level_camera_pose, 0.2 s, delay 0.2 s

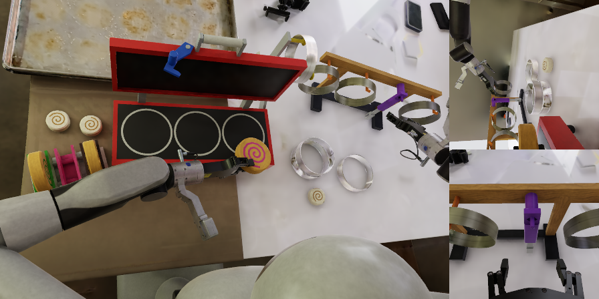R 784 686 399, 12 62 78, 99 0 -15, 69. L 278 727 217, 95 19 24, -15 97 -17, 27. Camera 864, 28 91 32, 96 -29 0
R696671350512562578599500485069 L570682304595519524485597483027

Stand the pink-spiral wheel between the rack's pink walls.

L569676304595519524484597483000
